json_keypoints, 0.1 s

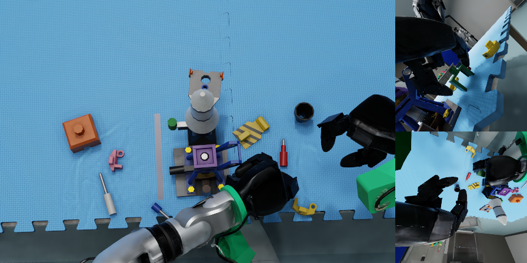R 285 -209 188, -14 34 -93, 67 72 16, 25, tips -3 66 134, -3 99 132, -43 38 56. L 282 -100 40, 65 -3 -76, 5 100 1, 67, tips 6 -47 136, 3 -121 138, -37 -38 67. Camera 79 29 1040, 29 -2 -96, -7 -100 0
{"right": {"points": [301.8, -250.3, 299.6, 269.4, -225.4, 184.5, 299.8, -192.8, 191.9], "thumb": [-2.6, 66.3, 133.7], "index": [-3.0, 98.5, 131.8], "middle": [-42.9, 38.4, 56.2]}, "left": {"points": [203.9, -96.7, 130.7, 284.2, -57.1, 39.7, 279.5, -143.8, 39.3], "thumb": [6.4, -46.9, 136.0], "index": [3.5, -121.2, 137.5], "middle": [-37.5, -37.6, 66.7]}}

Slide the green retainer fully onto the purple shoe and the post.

{"right": {"points": [301.9, -250.3, 299.5, 267.1, -227.9, 184.0, 302.1, -190.4, 192.4], "thumb": [-2.5, 66.8, 133.6], "index": [-2.8, 97.7, 131.6]}, "left": {"points": [204.0, -97.0, 130.4, 284.4, -54.5, 39.5, 279.4, -147.0, 39.0], "thumb": [6.5, -47.7, 136.0], "index": [3.7, -120.4, 137.5]}}
